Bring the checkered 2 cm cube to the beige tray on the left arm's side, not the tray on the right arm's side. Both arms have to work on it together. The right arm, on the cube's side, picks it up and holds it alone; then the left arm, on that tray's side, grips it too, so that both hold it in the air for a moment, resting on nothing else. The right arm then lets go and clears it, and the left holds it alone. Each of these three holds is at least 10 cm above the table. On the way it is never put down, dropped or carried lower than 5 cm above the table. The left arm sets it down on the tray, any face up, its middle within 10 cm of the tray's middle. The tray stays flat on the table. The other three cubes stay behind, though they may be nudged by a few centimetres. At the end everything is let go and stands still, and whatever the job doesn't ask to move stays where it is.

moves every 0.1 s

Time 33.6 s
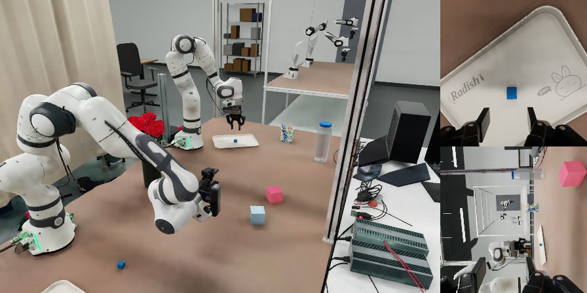C525 R494658514546500589499600501055e382570461 L528694738502600498410503543052e443548719

hold
hold
hold
hold
hold
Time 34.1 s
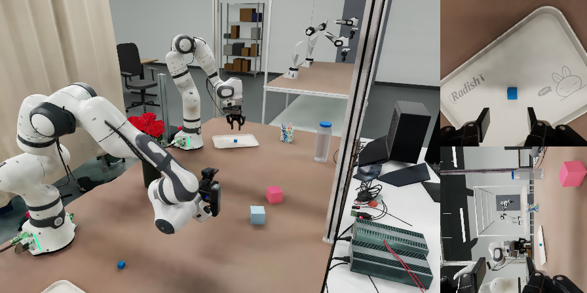C525 R494658514546500589499600501055e382570461 L528694738502600498410503544052e443548719

hold
hold
hold
hold
hold
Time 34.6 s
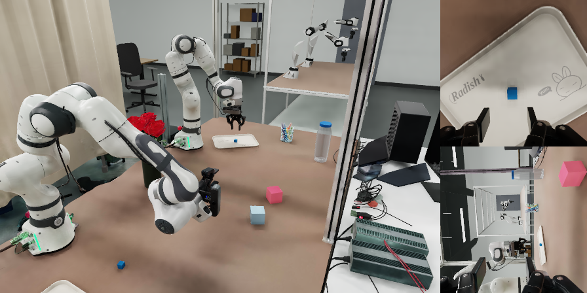C525 R494658514546500589499600501055e382570461 L528694738502600498410503544052e443548719

done
